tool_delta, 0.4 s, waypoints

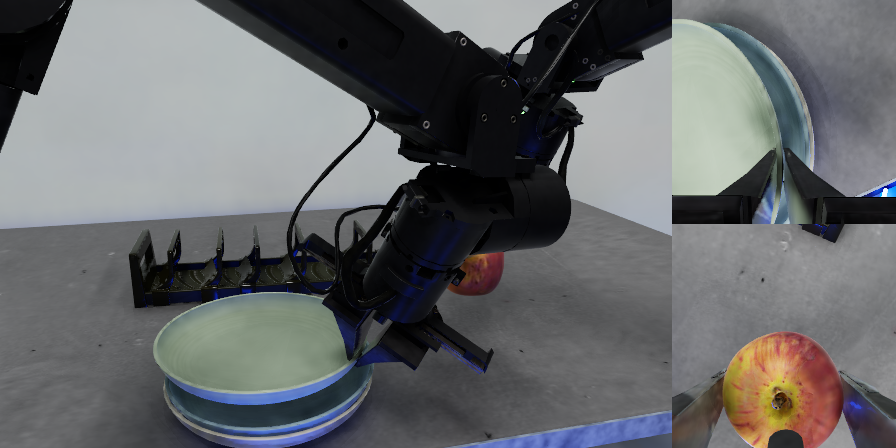R 152 209 560, -22 91 34, 85 0 53, 69. L 20 246 414, -31 86 41, 81 46 -36, 4. Camera 314, 0 29 96, 100 0 0

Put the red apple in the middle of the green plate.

R500499501500500500484 L500503504498502498522
